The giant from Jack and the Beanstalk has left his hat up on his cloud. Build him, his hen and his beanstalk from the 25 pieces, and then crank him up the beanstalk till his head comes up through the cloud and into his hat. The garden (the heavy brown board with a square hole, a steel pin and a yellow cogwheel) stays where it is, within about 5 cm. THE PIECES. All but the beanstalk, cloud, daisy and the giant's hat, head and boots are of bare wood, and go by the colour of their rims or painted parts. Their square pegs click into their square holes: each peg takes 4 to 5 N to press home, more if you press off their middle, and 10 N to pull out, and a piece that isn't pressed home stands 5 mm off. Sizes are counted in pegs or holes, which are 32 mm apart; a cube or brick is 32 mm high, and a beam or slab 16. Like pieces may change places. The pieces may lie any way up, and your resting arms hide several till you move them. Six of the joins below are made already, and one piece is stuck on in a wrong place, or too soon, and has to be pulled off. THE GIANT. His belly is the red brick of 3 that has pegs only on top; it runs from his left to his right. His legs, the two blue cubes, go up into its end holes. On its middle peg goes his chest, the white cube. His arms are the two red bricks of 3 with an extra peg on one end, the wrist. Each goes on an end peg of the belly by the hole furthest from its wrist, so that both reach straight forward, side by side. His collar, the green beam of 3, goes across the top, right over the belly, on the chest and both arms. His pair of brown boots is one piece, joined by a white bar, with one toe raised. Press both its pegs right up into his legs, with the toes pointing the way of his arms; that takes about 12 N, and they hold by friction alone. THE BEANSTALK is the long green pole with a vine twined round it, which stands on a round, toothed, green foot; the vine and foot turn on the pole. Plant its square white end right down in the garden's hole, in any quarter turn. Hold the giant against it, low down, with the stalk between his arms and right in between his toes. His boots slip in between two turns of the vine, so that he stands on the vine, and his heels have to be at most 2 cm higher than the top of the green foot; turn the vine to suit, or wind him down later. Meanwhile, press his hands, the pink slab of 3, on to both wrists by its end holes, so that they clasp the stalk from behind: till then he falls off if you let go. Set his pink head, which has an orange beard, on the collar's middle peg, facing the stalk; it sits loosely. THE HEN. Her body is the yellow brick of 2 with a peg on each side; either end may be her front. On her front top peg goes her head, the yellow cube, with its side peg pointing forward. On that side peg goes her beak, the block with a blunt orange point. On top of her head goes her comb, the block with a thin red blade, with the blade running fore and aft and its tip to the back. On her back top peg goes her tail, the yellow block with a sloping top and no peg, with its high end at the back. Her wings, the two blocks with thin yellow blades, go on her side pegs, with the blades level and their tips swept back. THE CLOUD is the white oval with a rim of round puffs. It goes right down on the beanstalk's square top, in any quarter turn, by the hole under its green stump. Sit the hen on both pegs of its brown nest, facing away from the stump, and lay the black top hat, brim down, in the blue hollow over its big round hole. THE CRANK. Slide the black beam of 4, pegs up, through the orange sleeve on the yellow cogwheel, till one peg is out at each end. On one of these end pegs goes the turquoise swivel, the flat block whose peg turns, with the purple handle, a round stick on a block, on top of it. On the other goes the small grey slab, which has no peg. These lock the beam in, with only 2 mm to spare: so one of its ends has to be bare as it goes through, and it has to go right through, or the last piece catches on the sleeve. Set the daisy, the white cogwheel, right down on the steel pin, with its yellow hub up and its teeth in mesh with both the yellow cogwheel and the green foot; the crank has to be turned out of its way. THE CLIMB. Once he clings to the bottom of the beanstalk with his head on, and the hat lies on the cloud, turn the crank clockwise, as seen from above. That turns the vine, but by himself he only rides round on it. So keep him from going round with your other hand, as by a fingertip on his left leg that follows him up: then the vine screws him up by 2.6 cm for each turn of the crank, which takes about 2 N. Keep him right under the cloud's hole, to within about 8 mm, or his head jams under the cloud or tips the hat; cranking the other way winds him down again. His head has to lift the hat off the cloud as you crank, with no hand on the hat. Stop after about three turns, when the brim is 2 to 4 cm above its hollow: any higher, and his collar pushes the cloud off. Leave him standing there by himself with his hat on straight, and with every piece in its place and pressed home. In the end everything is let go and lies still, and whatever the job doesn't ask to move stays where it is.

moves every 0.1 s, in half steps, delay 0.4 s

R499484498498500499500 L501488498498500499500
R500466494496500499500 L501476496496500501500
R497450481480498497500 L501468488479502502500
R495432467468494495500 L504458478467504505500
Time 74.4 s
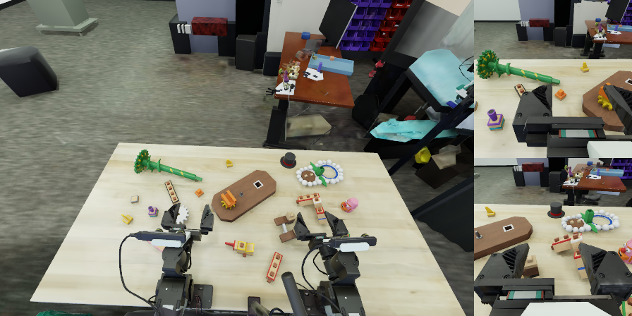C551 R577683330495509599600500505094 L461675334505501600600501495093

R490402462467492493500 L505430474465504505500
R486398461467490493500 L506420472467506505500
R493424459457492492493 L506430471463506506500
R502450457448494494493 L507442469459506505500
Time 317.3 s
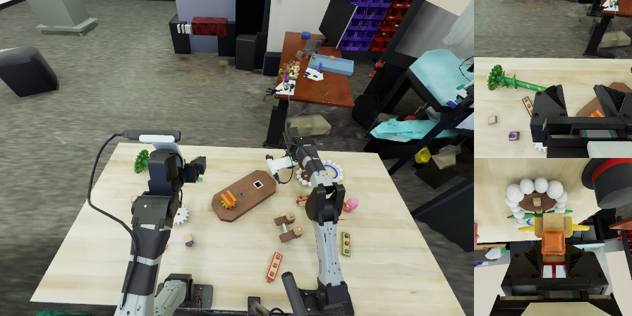C551 R598693398562573528470490595031 L460632357503542591600501496057

R522514473484504489490
R520512472484504489490
R520512472484504489490
R520512472484504489490
R522512473484504489490
R520512472484504489490
R526518466481506486490
R530522459478506483490
R533526455476506483490
R532530453474506482490
R529532454475506485490
R528528458479506486490
R528530458479506488490
R527524464482506489490
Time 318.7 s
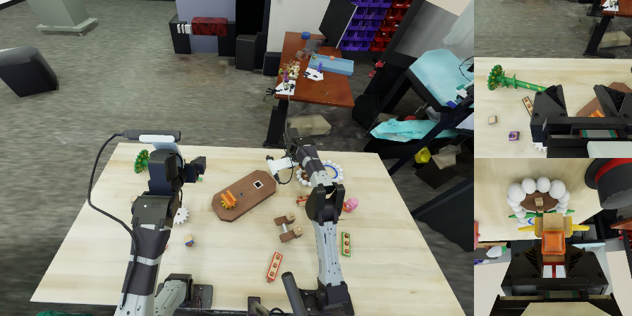C551 R599694397564573526470492595031 L460632357503542591600501496057

R525516470486506490490
R525512470486506490490
R526510468486504490490
R526508468484504489490
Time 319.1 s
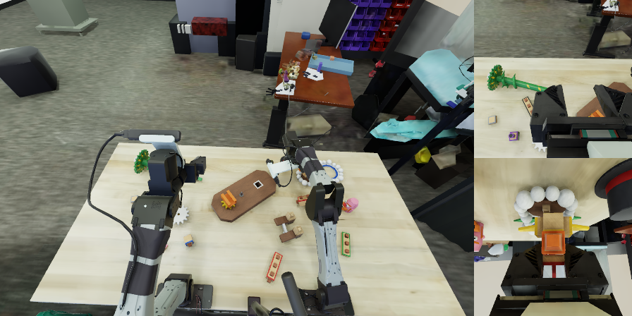C551 R599698395565573523471496596031 L460632357503542591600501496057

R526506468484504489490
R525496470486504490490
R525496470486504490490
R525496470486504490490
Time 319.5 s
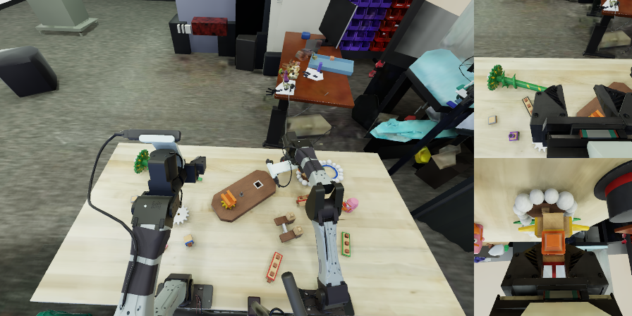C551 R599699395565573523471496596031 L460632357503542591600501496057

R525496470486504490490
R525496470486504490490
R523496471488504490490
R517498476490504493490
R509500482493502494490
R504502487495500496490
R501502490
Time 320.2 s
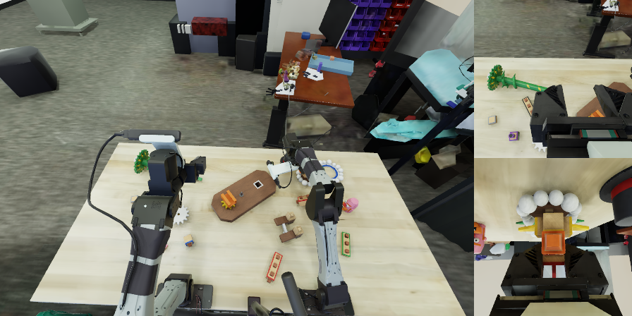C551 R601700394566572521472498596031 L460632357503542591600501496057

R500498492
R500496494
R500496494
R500496494
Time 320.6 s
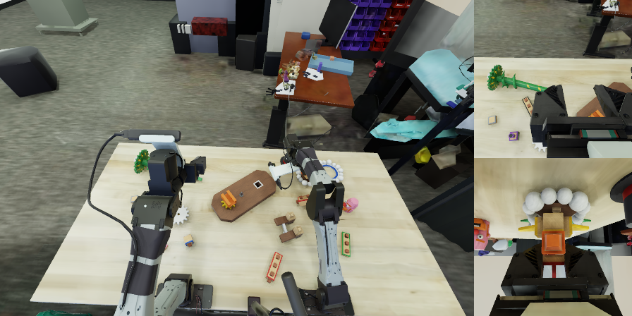C551 R603700392568571518473502596031 L460632357503542591600501496057

R500496494
R500496494
R500496494
R500496494
R500496494
R500496494
R500496494
R497490497
R494486500501500502490
R496484501
R495482505
R494486507
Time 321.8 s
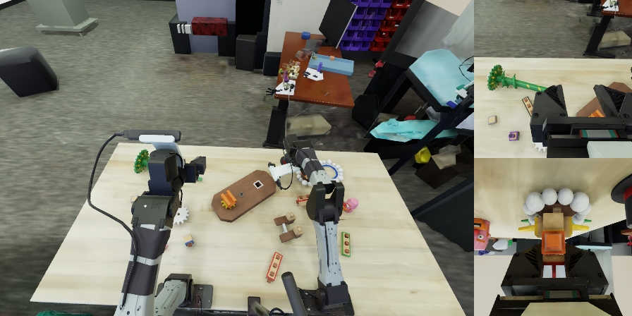C551 R603700392568571518473502596031 L460632357503542591600501496057

R494492507
R495502505
R493506502
R493506502
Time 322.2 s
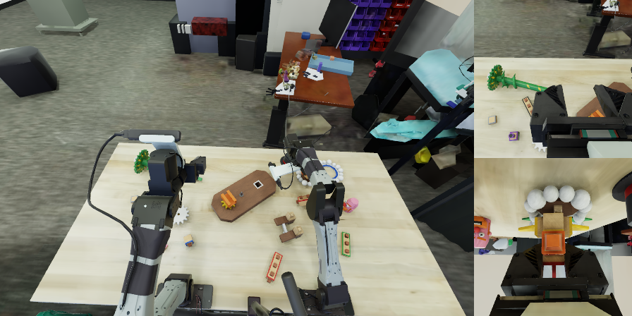C551 R603699391568571518473502596031 L460632357503542591600501496057

R493506502
R495506503
R495506503
R495506503
R495506503
R493506502
R495506503
R495506503
R497506503
R495506503
R495506503
R496508501
R498508501
R498508501
R498508501
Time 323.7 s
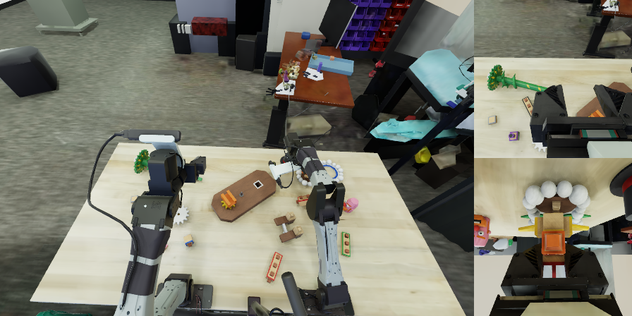C551 R603697392568571518473501596031 L460632357503542591600501496057

R495508503
R495508503
R495508503
R498508501
R498508501
R495508503
R495508503
R495508503
R498508501
R495508503
R495510505501498502490
R495510505
R495512505
R495504505
R495502505
R495502503
R495502503
R496502501
R496502501
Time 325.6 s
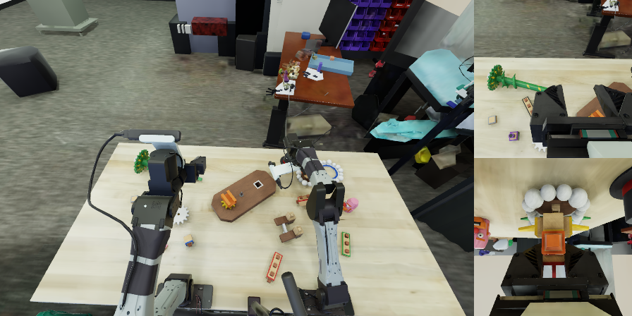C551 R603699392568571518473501596031 L460632357503542591600501496057

R496502501
R496502501
R496500501
R496500501
R496500501
R496500501
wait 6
R498496501
R499496502
R500494500
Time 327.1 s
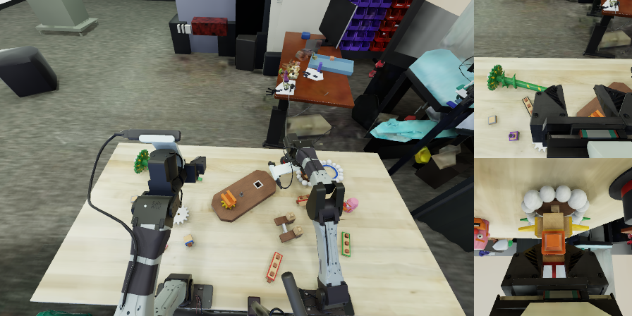C551 R603699392568571519473500596031 L460632357503542591600501496057

R500494500
R500494500
R500494500
R499492502
R499492502
R500492500
